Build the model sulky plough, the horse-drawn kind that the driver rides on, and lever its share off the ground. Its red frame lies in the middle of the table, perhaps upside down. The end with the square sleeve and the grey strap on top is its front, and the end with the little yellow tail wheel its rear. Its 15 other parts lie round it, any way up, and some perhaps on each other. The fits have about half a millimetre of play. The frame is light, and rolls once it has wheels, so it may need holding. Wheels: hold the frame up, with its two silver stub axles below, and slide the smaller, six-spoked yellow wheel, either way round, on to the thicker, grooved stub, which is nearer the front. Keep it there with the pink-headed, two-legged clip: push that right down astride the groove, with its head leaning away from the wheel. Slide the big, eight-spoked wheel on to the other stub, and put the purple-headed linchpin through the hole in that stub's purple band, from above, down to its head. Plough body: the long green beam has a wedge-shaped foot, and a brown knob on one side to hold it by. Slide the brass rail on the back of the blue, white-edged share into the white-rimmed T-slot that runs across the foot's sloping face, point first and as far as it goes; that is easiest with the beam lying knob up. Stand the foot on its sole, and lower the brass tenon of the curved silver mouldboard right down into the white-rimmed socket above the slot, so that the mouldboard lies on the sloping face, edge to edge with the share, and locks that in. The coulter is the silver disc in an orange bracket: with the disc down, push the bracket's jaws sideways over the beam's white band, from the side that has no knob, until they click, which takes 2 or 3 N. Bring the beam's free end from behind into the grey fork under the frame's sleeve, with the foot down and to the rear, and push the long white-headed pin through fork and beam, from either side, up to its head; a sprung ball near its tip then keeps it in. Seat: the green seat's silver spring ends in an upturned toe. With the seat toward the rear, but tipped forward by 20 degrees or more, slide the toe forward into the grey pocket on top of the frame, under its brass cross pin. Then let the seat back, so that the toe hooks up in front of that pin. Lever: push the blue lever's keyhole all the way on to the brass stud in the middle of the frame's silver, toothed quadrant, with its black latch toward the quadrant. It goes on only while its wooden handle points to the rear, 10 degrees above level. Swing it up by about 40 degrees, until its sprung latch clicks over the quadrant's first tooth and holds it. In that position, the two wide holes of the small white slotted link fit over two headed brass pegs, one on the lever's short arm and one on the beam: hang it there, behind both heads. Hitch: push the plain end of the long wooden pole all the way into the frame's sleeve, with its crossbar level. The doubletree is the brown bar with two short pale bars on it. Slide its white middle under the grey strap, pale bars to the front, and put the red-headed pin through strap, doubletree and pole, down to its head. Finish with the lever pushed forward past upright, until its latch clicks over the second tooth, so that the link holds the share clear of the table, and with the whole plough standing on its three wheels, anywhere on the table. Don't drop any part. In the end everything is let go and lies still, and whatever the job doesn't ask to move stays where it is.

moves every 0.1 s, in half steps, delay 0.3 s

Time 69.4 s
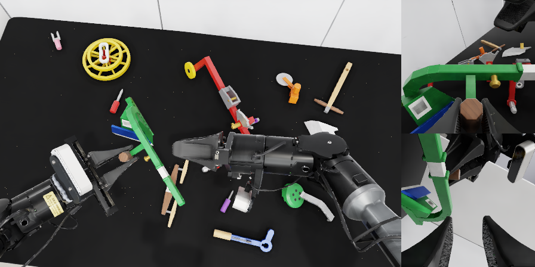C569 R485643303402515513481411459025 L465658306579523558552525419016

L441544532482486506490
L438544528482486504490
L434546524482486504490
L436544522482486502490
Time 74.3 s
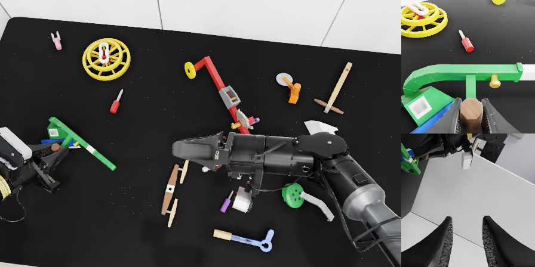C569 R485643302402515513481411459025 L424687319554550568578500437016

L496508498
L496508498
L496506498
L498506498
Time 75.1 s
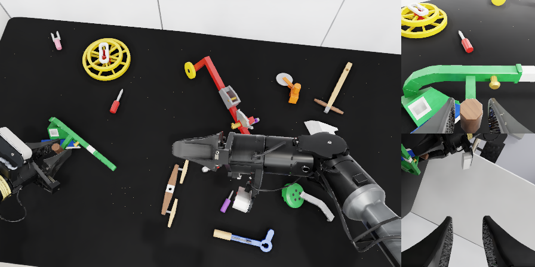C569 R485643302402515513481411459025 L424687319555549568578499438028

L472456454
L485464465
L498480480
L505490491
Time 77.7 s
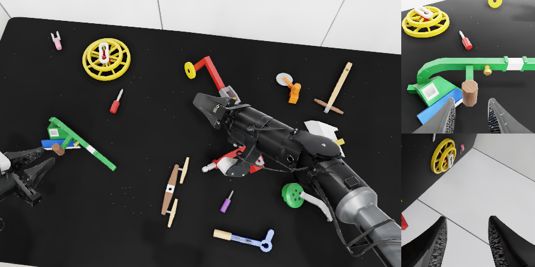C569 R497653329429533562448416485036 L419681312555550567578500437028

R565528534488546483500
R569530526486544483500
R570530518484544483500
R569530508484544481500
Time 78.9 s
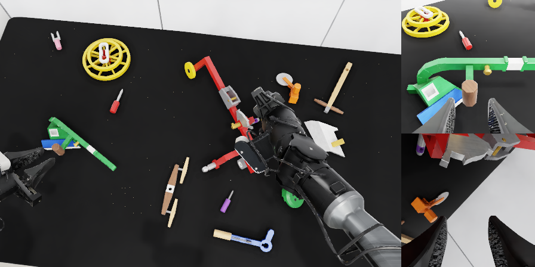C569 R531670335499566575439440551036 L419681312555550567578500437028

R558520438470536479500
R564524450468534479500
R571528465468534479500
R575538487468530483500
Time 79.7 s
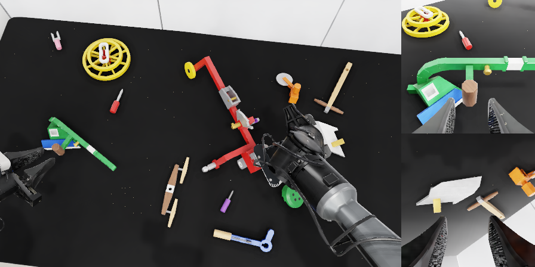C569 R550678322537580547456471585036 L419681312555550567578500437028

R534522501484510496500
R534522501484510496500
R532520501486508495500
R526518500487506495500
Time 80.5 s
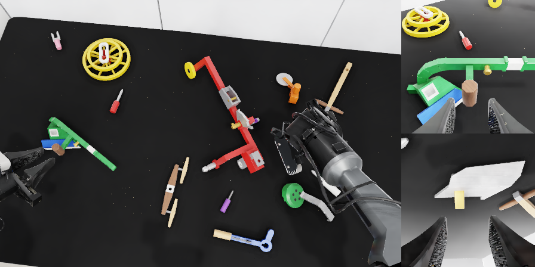C569 R565687323547584526468489594036 L419681312555550567578500437028

R518510498492504497500
R512508499492502497500
R508506499494502497500
R504506498494502497500
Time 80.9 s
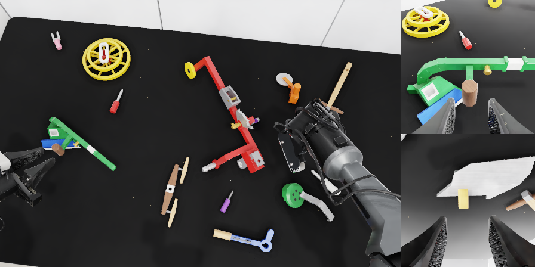C569 R567688324548585522470492595036 L419681312555550567578500437028

R504504498
R504504498
R504504500
R504502498
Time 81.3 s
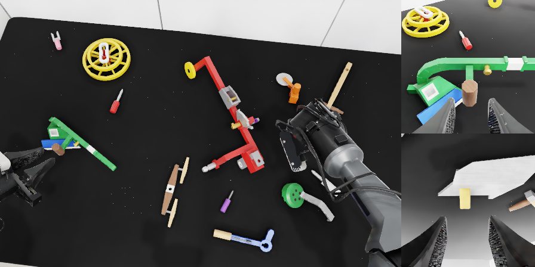C569 R568689324549585521471493595036 L419681312555550567578500437028

R502502498
hold
hold
hold
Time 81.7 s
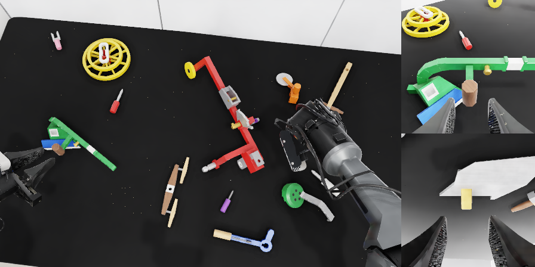C569 R568689323550585519471495596036 L419681312555550567578500437028

hold
R508516503
R513530505
R515538507
R511532505
R511526505
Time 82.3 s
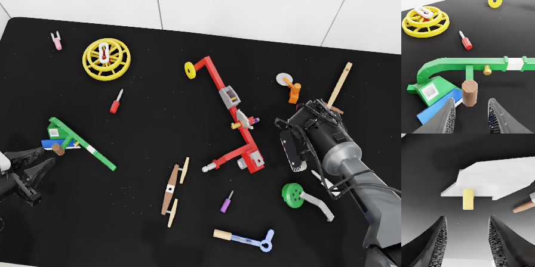C569 R569690323550585518472496596036 L419681312555550567578500437028

R511524505
R511522505
R509522505
R509520505
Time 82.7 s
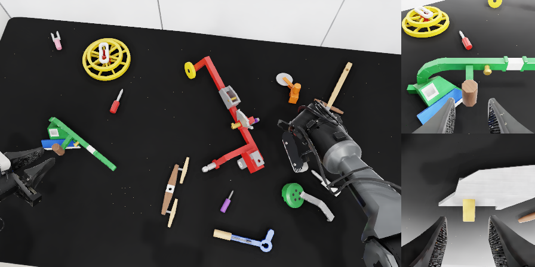C569 R571695324550585518472497596036 L419681312555550567578500437028

R508520503
R510520503
R508516503
R504512504
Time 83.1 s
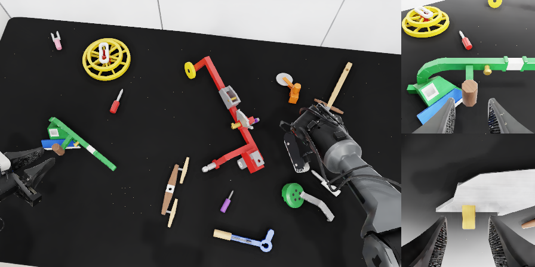C569 R572697325550585518472497596036 L419681312555550567578500437028

R502508502
R500506500
R500506500
R500506500
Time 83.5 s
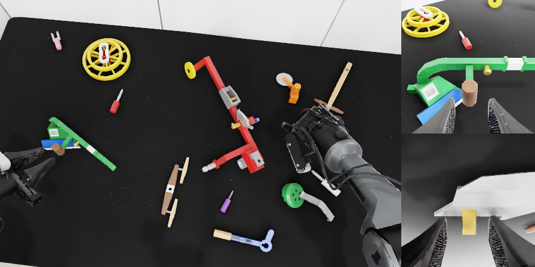C569 R573699325550585518472497596036 L419681312555550567578500437028

R500504500
R500504498
R500504498
R498504498
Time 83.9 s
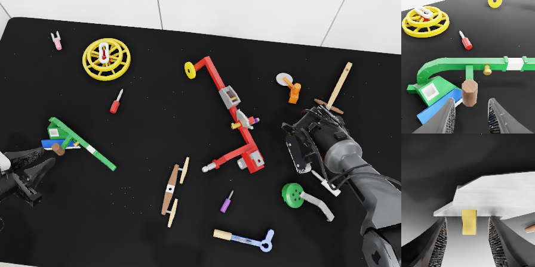C569 R574699325550585518472496596036 L419681312555550567578500437028

R498504498
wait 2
R500502498500500502464
R500502498500500502464
R500502498500500500480
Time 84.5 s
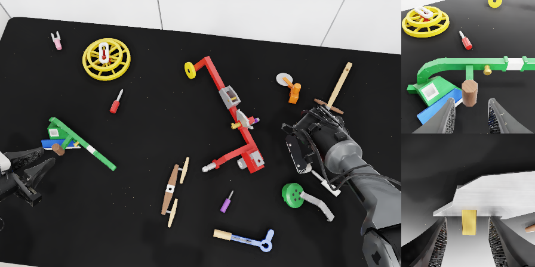C569 R574699325551584519471496596036 L419681312555550567578500437028

R498502498500500500489
R498502498498500502489
R498502498498500500489
hold
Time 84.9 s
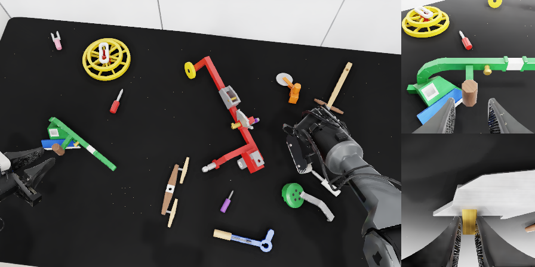C569 R574699325550584519471496596011 L419681312555550567578500437029

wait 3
R500492500 L501482506513504509491
R500482500 L503464510524508520491
R500474500 L503450514535512527495
R500466500 L505444516539512530500
R498458500502500502490 L520458516537520529500
R496448500 L536470517533528527500
R480438498507500507490 L546480516530532525500
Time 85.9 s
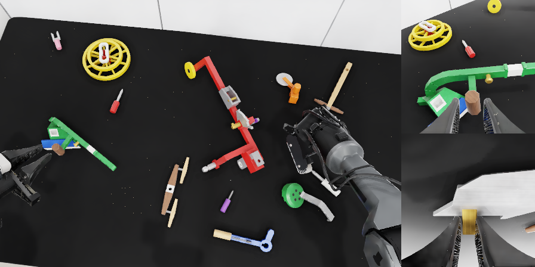C569 R574699325549585518471496596011 L419676313553547571575514435020

R465432495511498513490 L550480515530534525500
R453428492512496519490 L552482515530534523500
R449430489512496521490 L551486513532534521500
R450436485510496521490 L551486511532532521500
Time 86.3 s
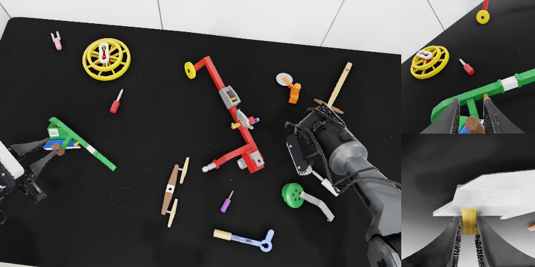C569 R572696322546587516472497596011 L425672315557542570560536429020

R450440481510496521490 L553486511532532521500
R452444480510496519490 L555486509534532521500
R450444481510496519490 L555486509534532519500
R450446481510496521490 L555486507534532519500
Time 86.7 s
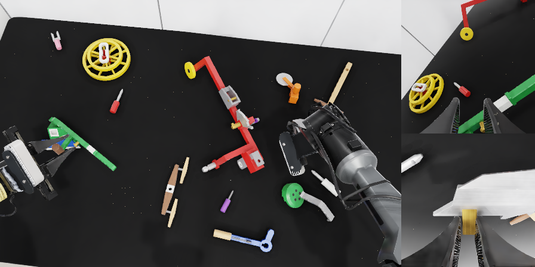C569 R564689321536591521472490595011 L433670315564540566543553427020

R450448481510496521490 L555486505534532517500
R450452481510496521490 L556486501536532517500
R448456481510496521490 L556486499536530517500
R448456481510496521490 L558486499538530515500
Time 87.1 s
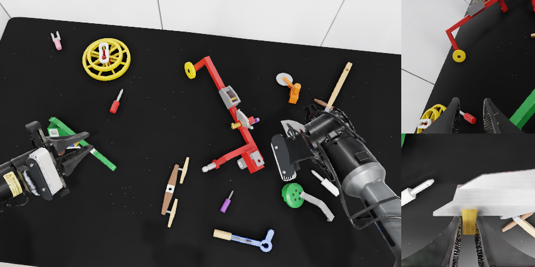C569 R555683317523594524473483595011 L444669315573536558519571432020

R446456483512496523490 L558486497538530515500
R446460485512494523490 L558486495539530512500
R445464487514494523490 L560486492539530512500
R445466487514494523490 L562488492539528512500
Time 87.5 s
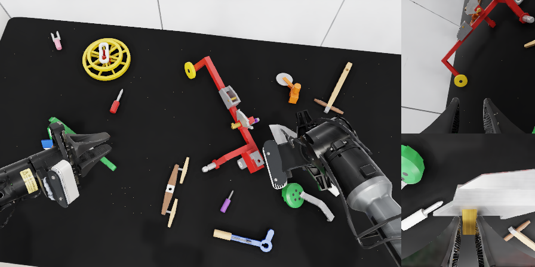C569 R548680313513596525474479594012 L452667314579533552503582443020

R445466487514496525490 L563488490541528510500
R445468487514496525490 L565490490543526510500
R443472487514496525490 L567492488543524510500
R443476487514496525490 L569494485543522508500
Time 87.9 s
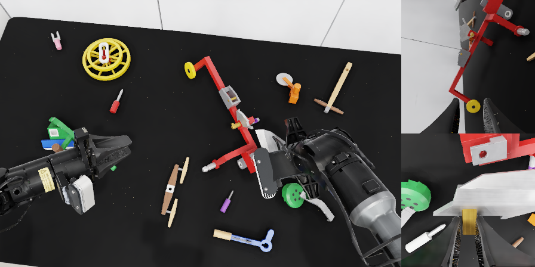C569 R539678309501596527475474593012 L462666312585530544487592462020

R443476489514496525490 L569496484543520508500
R443478489515498527490 L567500482545520510500
R443478489515498527490 L566504478545520512500
R445478489514498525490 L560508476541518510500
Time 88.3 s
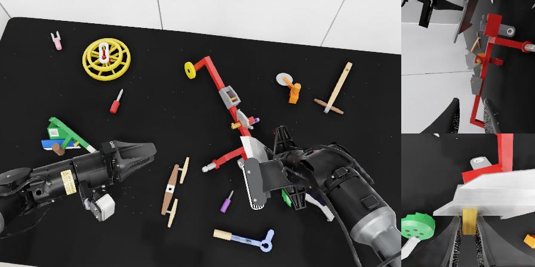C569 R530678304487595530477468592012 L475664307591524535478597491020

R451478493514498523490 L552508479535514509500
R459476496514498519490 L543508484529510507500
R472474503511498515490 L528508493519504506500
R476474502511498511490 L522508494514504505500
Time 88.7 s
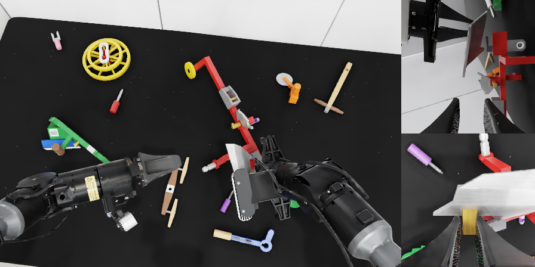C569 R521679301475591532481463591012 L486664302594520528474595518020

R478474502511498511490 L520510494513504505500
R480474502511498511490 L519510492513504505500
R482472504511498511490 L517510492513504505500
R482472504513498509490 L516510495511502505500
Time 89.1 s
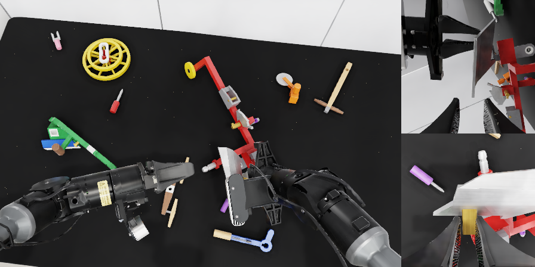C569 R517680299469589533484461591012 L491664299595519526474592530020

R482472504513498509490 L516512495509502505500
R482472504511498509490 L516512495509502505500
R482472506511498509490 L512514495507502505500
R487472507511498507490 L508512499505502506500
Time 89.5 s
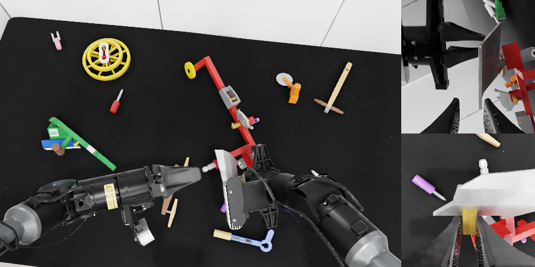C569 R515680298466588534485460590012 L494664297595518524474589537020

R491472507511498505490 L504512502
R493472509510498503490 L502510504
R493472509510498503490 L502510504
R493470509510498503490 L502510502
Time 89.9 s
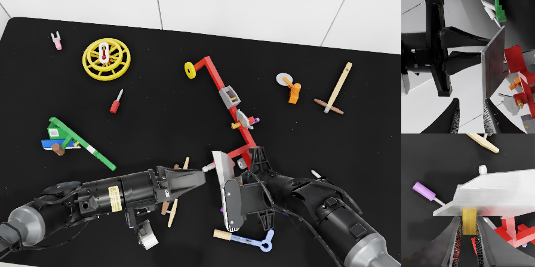C569 R514681298464587535487458590012 L496665296596518523474587541020

R495474509508498503490 L502510504
R497482508506498501490 L502506502
R499488508
R499492506
